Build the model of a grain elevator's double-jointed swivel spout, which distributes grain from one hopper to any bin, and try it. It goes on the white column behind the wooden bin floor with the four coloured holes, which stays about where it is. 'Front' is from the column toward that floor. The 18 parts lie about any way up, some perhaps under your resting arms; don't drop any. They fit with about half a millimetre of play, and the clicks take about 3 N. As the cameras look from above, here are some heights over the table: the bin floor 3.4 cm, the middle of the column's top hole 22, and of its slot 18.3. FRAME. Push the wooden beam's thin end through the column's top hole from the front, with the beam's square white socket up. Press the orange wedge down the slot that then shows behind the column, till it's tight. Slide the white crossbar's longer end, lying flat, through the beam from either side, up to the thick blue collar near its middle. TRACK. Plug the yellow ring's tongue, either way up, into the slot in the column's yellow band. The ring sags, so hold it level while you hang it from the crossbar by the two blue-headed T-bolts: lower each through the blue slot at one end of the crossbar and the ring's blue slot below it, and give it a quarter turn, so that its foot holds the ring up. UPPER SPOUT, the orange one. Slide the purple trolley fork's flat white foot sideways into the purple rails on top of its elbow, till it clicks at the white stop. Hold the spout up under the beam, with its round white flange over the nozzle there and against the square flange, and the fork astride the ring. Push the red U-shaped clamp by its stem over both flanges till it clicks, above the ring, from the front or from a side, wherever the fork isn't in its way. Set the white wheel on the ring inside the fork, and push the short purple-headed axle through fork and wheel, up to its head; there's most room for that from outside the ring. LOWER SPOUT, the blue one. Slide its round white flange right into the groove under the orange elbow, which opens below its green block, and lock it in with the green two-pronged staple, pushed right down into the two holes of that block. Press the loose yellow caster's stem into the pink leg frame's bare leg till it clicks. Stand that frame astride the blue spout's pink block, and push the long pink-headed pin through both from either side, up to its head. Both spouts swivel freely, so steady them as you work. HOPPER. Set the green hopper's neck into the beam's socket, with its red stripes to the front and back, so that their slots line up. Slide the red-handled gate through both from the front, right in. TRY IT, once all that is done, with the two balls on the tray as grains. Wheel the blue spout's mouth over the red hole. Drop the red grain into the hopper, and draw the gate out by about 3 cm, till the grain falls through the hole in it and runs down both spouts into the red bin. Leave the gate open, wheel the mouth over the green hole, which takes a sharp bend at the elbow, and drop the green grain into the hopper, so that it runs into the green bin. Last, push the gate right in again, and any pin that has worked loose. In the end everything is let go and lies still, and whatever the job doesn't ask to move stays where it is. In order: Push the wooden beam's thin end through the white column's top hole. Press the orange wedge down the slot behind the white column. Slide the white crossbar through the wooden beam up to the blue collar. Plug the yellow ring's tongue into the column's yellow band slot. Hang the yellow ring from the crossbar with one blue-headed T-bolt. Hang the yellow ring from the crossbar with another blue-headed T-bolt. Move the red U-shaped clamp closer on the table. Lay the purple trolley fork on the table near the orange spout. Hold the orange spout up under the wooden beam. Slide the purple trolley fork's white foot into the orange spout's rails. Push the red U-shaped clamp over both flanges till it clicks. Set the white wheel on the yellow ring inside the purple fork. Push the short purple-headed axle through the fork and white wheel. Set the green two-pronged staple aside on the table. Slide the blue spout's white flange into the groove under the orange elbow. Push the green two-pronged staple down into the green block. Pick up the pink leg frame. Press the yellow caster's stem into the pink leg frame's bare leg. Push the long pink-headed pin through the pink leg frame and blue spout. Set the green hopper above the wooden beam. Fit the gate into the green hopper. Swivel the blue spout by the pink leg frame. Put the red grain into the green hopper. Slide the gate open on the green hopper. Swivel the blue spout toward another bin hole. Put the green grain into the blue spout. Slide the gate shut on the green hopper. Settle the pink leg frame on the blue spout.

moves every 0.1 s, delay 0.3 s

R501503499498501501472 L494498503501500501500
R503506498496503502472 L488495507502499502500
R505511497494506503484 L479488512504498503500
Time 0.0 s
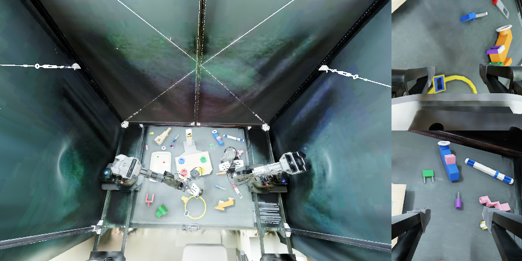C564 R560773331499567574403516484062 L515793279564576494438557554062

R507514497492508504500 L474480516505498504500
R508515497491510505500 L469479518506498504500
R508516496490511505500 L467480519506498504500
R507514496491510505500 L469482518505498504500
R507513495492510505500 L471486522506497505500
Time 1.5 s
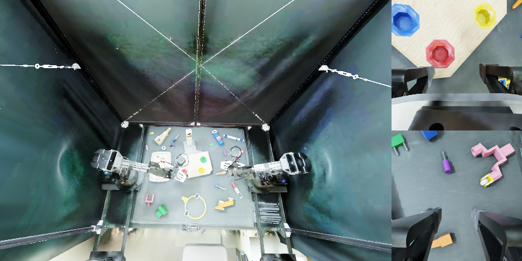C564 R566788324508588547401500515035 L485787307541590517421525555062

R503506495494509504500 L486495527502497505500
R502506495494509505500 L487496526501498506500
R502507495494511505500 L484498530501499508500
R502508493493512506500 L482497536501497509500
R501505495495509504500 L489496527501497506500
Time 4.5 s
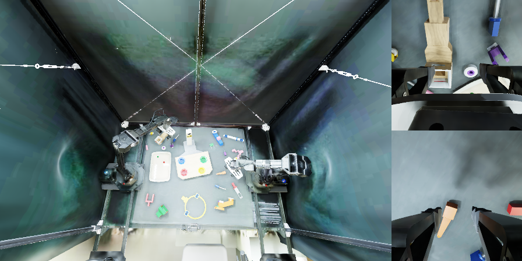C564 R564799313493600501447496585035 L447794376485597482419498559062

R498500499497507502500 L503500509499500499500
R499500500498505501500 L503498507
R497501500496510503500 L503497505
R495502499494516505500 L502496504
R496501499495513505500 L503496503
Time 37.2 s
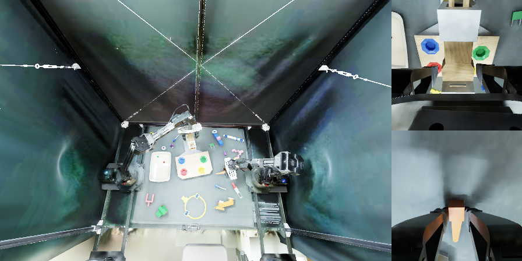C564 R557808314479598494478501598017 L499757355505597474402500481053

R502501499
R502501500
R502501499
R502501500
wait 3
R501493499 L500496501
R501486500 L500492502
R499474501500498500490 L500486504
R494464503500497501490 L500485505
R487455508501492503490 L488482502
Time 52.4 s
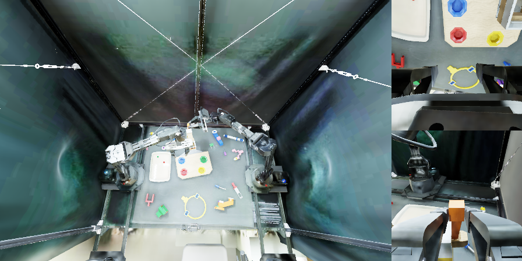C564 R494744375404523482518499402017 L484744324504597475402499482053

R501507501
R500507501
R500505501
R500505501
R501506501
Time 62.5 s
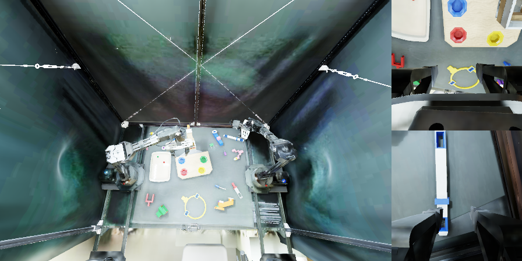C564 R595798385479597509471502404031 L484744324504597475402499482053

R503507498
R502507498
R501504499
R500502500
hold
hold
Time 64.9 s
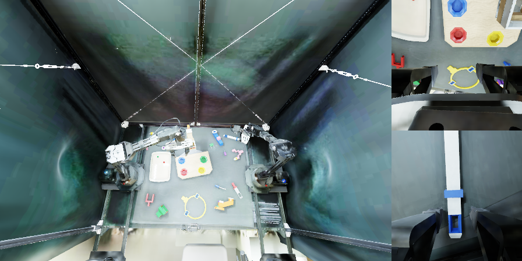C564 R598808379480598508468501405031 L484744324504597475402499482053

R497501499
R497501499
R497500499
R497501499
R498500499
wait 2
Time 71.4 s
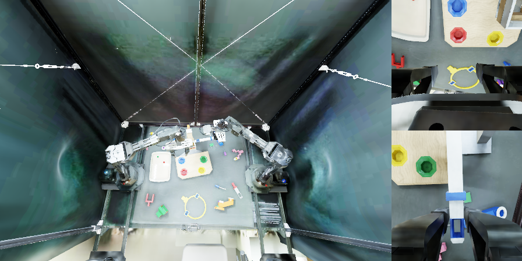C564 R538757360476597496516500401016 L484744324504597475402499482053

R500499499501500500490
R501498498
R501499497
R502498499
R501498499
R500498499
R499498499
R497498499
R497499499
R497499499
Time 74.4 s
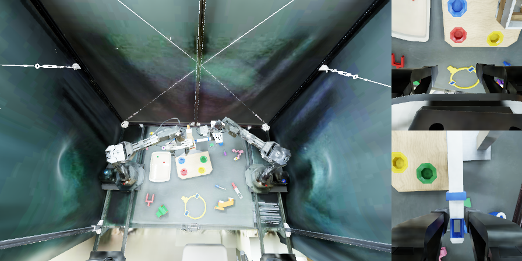C564 R534757358476597497517501401015 L484744324504597475402499482053

R495501499
R494500499
R496500500
R495500499
R494500499
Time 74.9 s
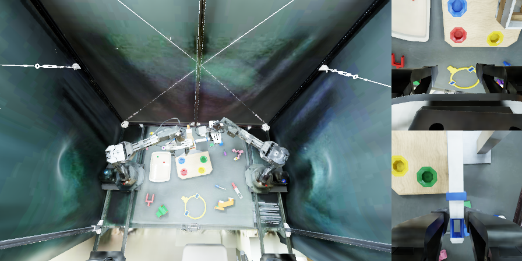C564 R531757358476597497517501401015 L484744324504597475402499482053

R494500499
R495500499
R495500499
R494500499
R493500500
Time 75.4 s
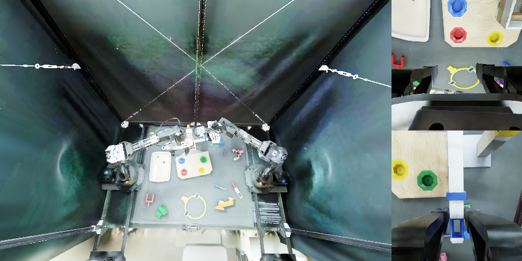C564 R529757357476597497517501401015 L484744324504597475402499482053

R495500500
R495499499
R495499499
R494500499
R495500500
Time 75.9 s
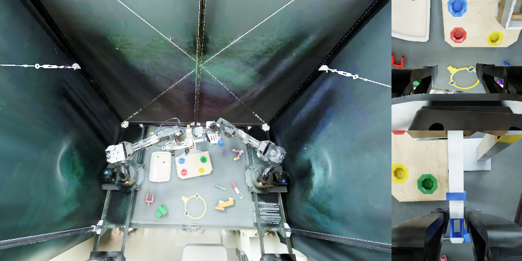C564 R527757357476597497517501401015 L484744324504597475402499482053

R495500500
R494500499
R493499499
R495500499
R495501499
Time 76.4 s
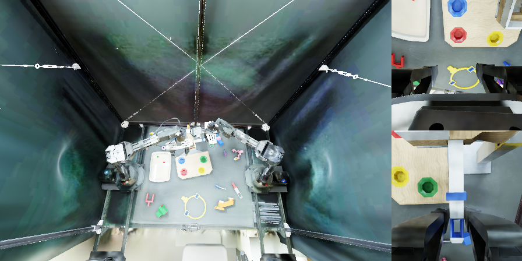C564 R524757356476597497517501401015 L484744324504597475402499482053

R495501499
R494500499
R495500500
R495500499
R494500499
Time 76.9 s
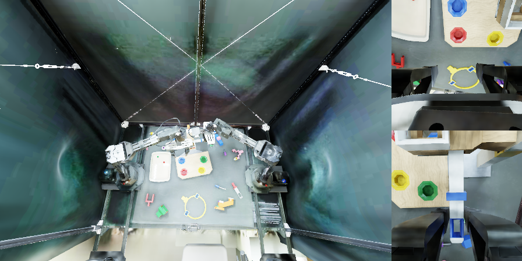C564 R522757356476597497517501401015 L484744324504597475402499482053

R493499499
R495500499
R495500499
R494501500
R493500499
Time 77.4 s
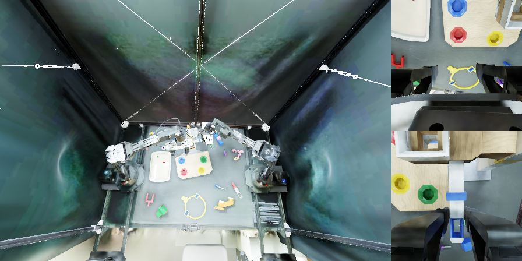C564 R519757355476597497517501401015 L484744324504597475402499482053

R495501499
R495499500
R493500499
R492500498
R494500499
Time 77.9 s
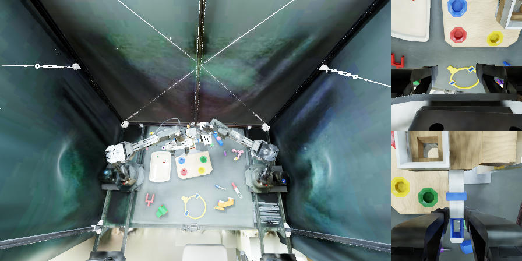C564 R517757355476597497517501401015 L484744324504597475402499482053

R494500499
R494500500
R494500499
R493500499
R496500499
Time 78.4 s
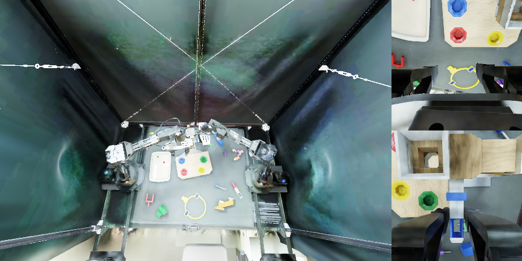C564 R514757354476597497517501401015 L484744324504597475402499482053

R498500500
hold
hold
hold
R499498501
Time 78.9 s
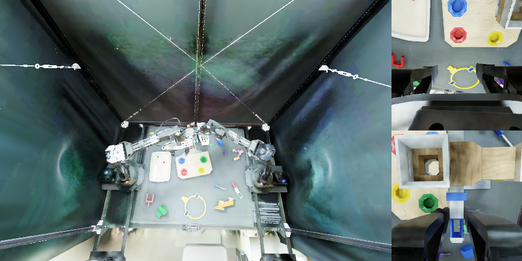C564 R513757354476597497517501401015 L484744324504597475402499482053

R500497503500500499490
R499498502
R500498502
R500498502
R499498502
R498498501
R498498501
R498497501
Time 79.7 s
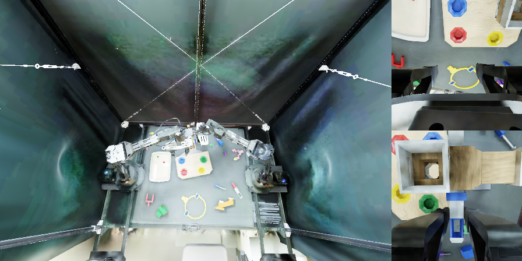C564 R512757354477597497517501402015 L484744324504597475402499482053

R498499501
R499498501
hold
R499499502
R499498501
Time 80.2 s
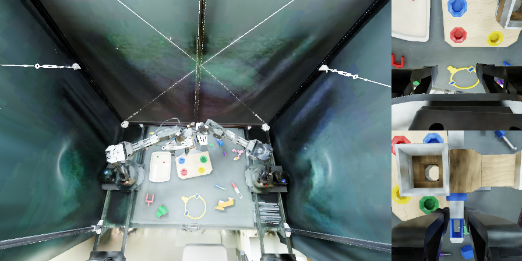C564 R511757354478597497517500402015 L484744324504597475402499482053

R499498501
R499498501
R499498501
R499498501
R500498501501500501514
R499499502501500501510
R499499501500500501507
R503499500
R503499501
R503500501
R502500501
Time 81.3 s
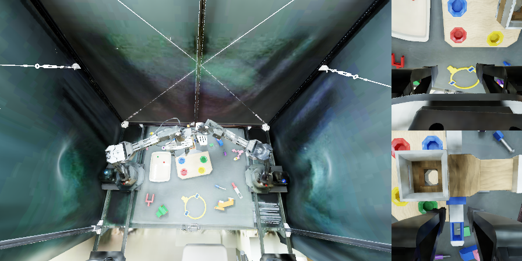C564 R510757354477597497517501402024 L484744324504597475402499482053

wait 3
R502493501 L494497499
R504486501 L489493497
R506474502 L479488495
R507464502 L472484494
R508463492501498500500 L464482498500501500500
R509463482501496499500 L460484502
R506473482501497499500 L469489504
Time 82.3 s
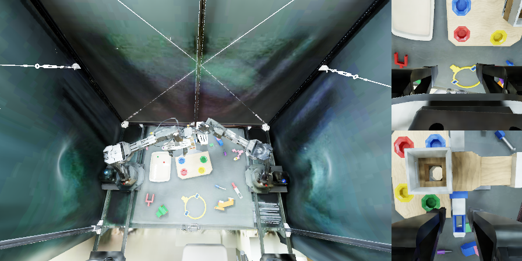C564 R512752354478597496518500402024 L480742323503597475402499483053

R501485472501495499500 L474496513501500501500
R498497464501493498500 L476502522
R497500457501492498500 L474504529
R496509456501491497500 L483509533
R496513458501492497500 L493513533
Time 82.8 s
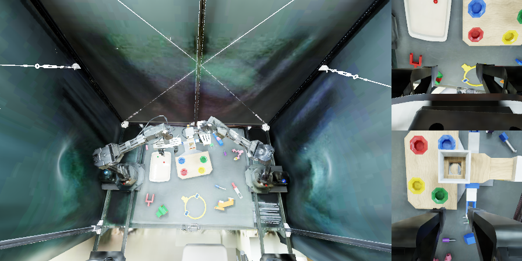C564 R514742347480598495523500403024 L468737325503597475401499485053

R496516459500492496500 L500515533
R497517459500492497500 L505516527
R498518459501492497500 L509513522
R499519460501492497500 L511511517
R500520460501492497500 L508507511
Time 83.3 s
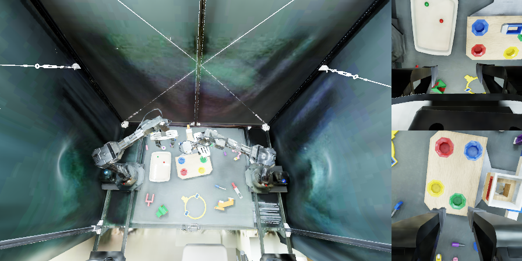C564 R512746330484599494536500407024 L463741338503597476401499484053

R500521461501493497500 L505503507
R500521462502493497500 L502501504
R502522461502492497500 L501501503
R503522461502492497500 L501501503
R503523462502492497500 L501501503
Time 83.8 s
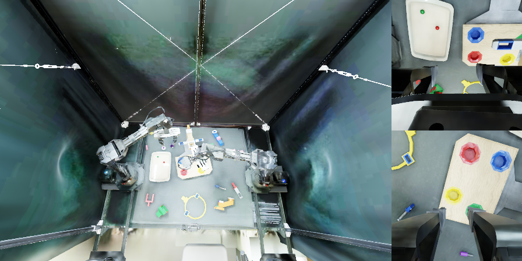C564 R511754313489599493547499412024 L465745343502597475401498484053

R504523463502493498500 L501501503
R506525463502492497500
R507525464502492497500
R508526464502492497500
R508529464502492497500
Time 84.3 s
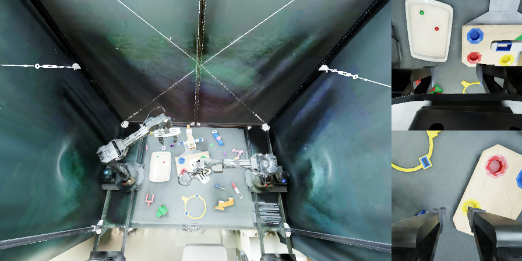C564 R511762298492600494557500418024 L466745343502597476401498484053

R508530464502492497500
R510532465503492496500
R511532465503492496500
R512533465503492496500
R512535467503492496500
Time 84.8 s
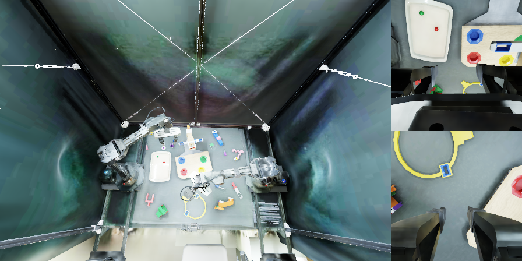C564 R514771283494600496567501426024 L466745343502597476401498484053

R510536468503492497500
R508535469503492497500
R508536472503493497500
R507534475503494497500
R506530479502495498500
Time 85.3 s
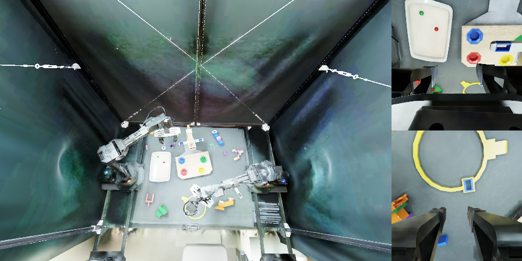C564 R517782268497600498575501434024 L466745343502597476401498484053

R505526484502496498500
R505522488502497498500
R505519491502498498500
R505516492502498498500
R506514492502498498500
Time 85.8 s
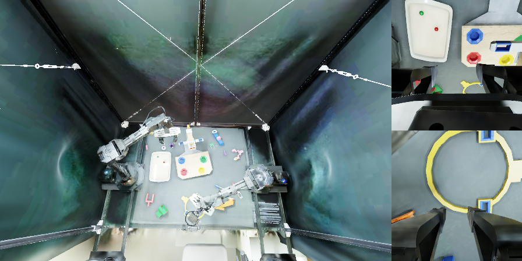C564 R518792259498600499580501441024 L466745343502597476401498484053

R505513493
R504512494
R504512495
R504511495502498499500
R504510495
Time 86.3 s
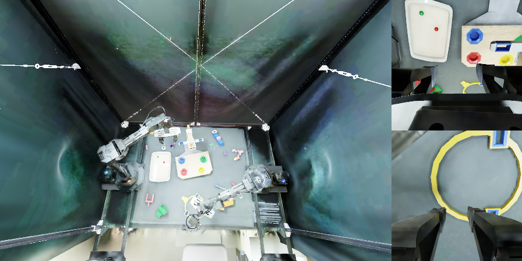C564 R518796256499600500582501442024 L466745343502597476401498484053

R504509496
R504508498
R504506499
R504506499
R504505499
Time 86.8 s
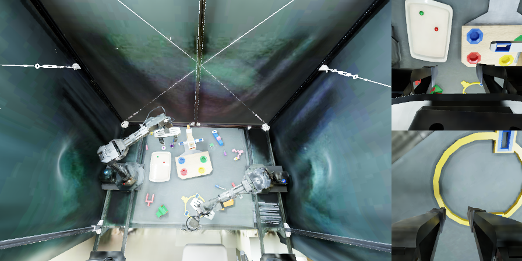C564 R519798254499600501583501444024 L466745343502597476401498484053

R503504501
R502503501
hold
hold
hold
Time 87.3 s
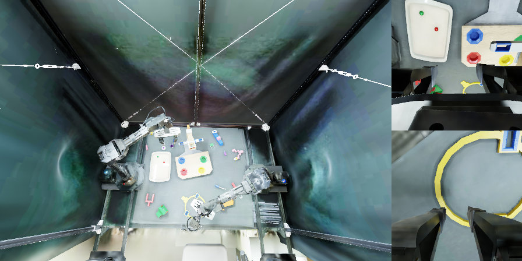C564 R519799254500600502583501444024 L466745343502597476401498484053

hold
R502501496
R504503491499500500500
R508508485
R509511482
R508510484498499500500
R505510489
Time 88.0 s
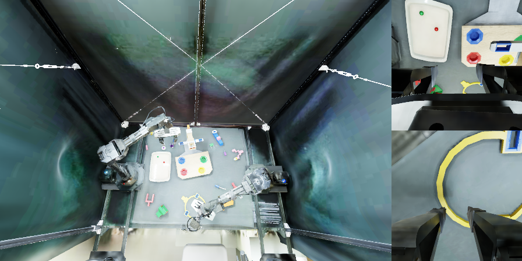C564 R520800252500600502583501444024 L466745343502597476401498484053

R503511495
R502510497
R501508498
R501507497
R501507497
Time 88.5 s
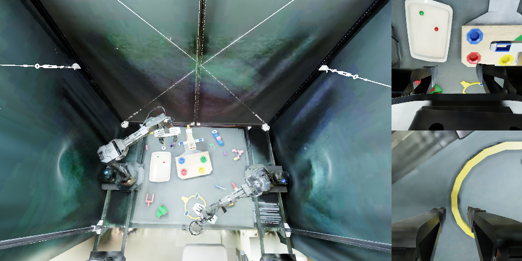C564 R523805248499600500583500444024 L466745343502597476401498484053

R501507498
R501507499
R501506499
R501503499
hold
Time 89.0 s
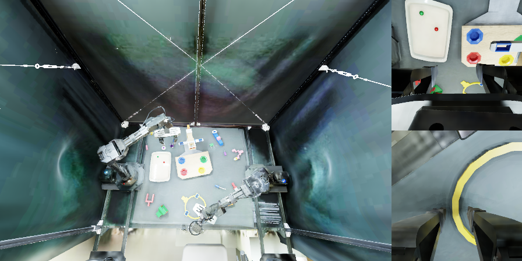C564 R523808247499600500583500444024 L466745343502597476401498484053

hold
hold
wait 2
R500500499500500500476
R500500499500500500476
R500500500500500500489
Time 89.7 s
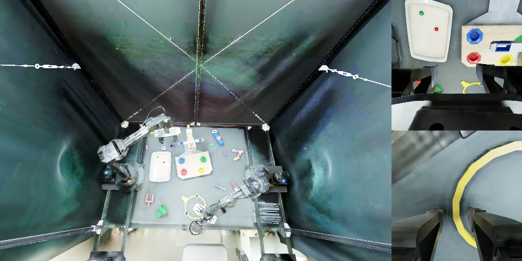C564 R523809247500600500583500444024 L466745343502597476401498484053

R499500500500500500494
R500500500500500500494
R500500500500500500494
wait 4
R500494500
R499487500
R497476503500501500494
R493465505500502501494
R482457515499507503494
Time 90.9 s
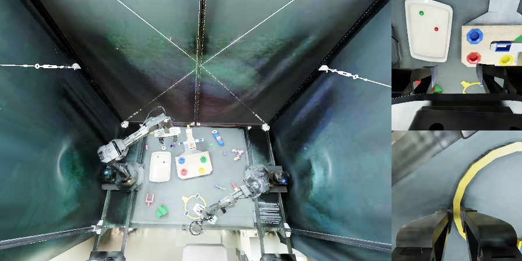C564 R524809247500600500583500444007 L466745343502597476401498484053

R474457528498511503494
R471461537498514503494
R472465540499514503494
R475467535499512504494
R478469533499512504494
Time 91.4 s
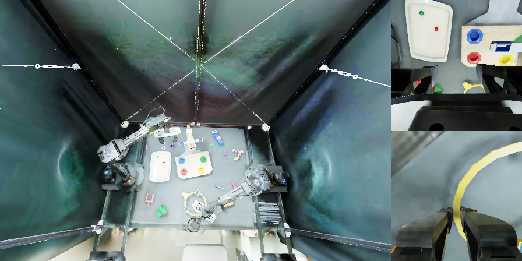C564 R521800253504600501579498438007 L466745343502597476401498484053

R479468535499512504494
R480468537499512504494
R482468538499512503494
R483468538499512503494
R484468538499512504494
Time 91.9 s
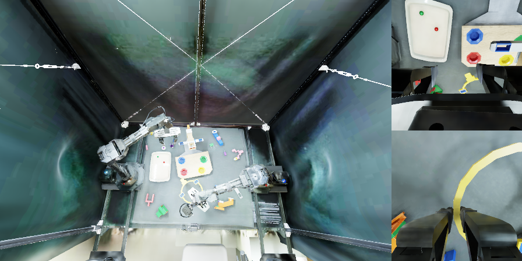C564 R514792268504600501566498425007 L466745343502597476401498484053

R486467539500512504494
R488467539500512504494
R489467540500512504494
R492468541500512504494
R493467542500512504494
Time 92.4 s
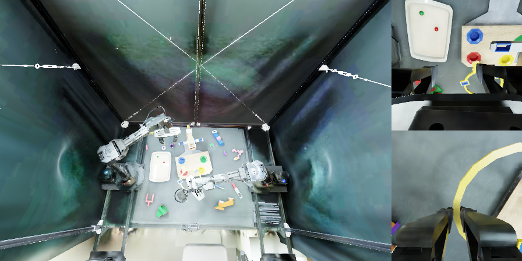C564 R509783284505600501550498413007 L466745343502597476401498484053

R494466541500511504494
R496467541500512503494
R498467541500512504494
R499468539500511504494
R498474527500507504494
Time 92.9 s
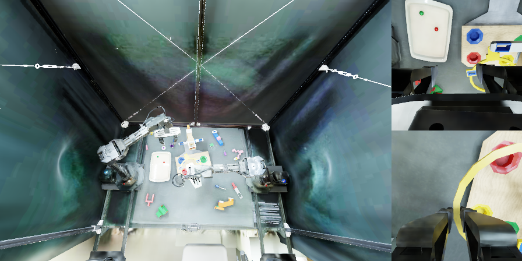C564 R507776299505600500536498407007 L466745343502597476401498484053

R498477523500506504494
R498479521500505504494
R498480520500505504494
R498481521501504504494
R498482518501503504494
